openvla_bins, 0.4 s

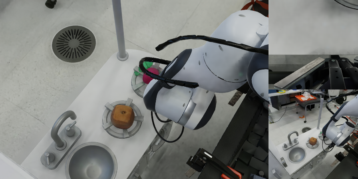R 153 80 1168, -12 37 92, 56 -74 37, 1. Camera 1061, 0 -43 -90

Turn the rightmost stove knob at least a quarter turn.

119 139 123 128 128 128 1
